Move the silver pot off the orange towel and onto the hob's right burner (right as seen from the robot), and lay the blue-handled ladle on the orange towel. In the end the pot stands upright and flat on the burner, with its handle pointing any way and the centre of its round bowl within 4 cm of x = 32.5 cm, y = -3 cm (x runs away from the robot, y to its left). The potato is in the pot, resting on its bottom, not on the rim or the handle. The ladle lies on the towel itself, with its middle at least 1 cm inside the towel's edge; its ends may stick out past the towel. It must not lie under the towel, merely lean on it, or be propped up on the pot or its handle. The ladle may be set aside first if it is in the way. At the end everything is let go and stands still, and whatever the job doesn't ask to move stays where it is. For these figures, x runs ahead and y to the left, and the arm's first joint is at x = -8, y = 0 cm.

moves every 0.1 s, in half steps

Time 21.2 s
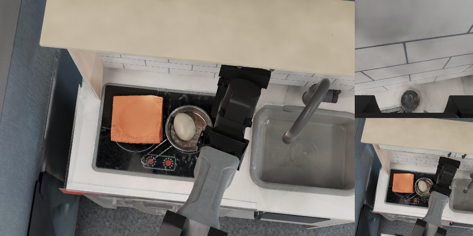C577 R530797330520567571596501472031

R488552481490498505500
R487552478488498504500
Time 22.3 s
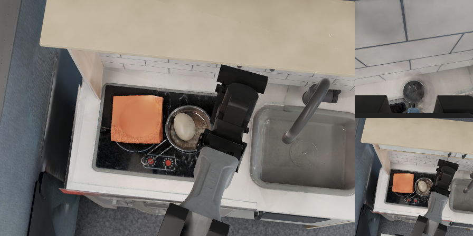C577 R529803327519571568596501472016

R500498500500500500483
R500498500500500500486
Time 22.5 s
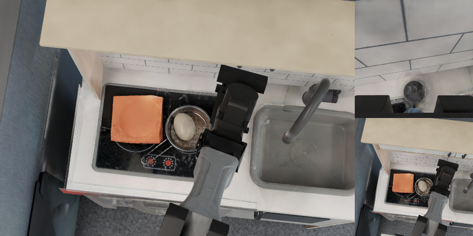C577 R529803327519571568596501472015

R500498500500500500486
R500496500500500500486
R500480500
R500464500
R500438500
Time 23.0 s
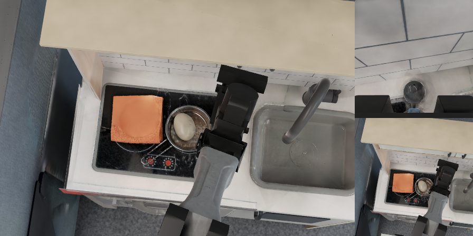C577 R529803326519572567596501472015

R499416502
R504418508
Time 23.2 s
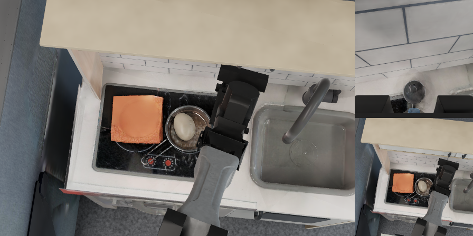C577 R529799326518573566596501472015

R504434512508500496490
R502460507
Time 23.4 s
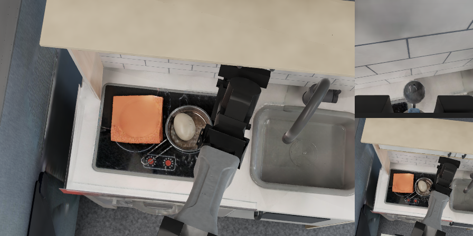C577 R529795327519571568596501472015

R499480502
R501482503
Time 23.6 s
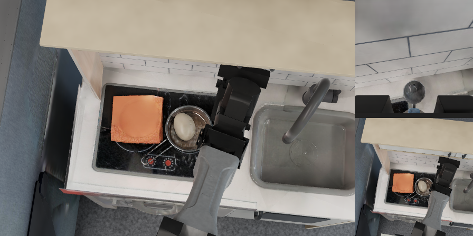C577 R529795326518572567596501472015

R502478505
R504478506
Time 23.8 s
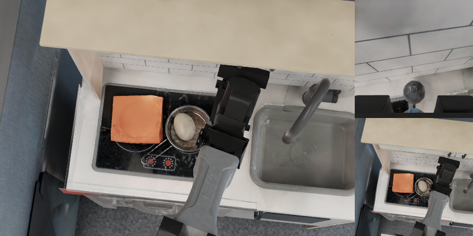C577 R528795326518572566596501472015

R504478508
R505478508
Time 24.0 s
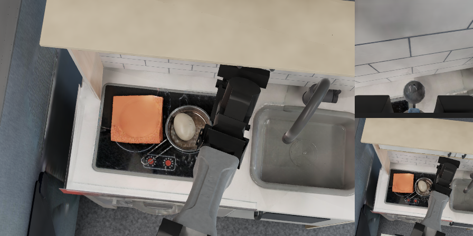C577 R529794326518572567596501472015

R504486508
R502494505
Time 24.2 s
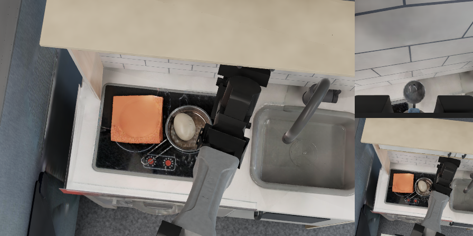C577 R529792327519571568596501472015

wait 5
R476496495
R450490490
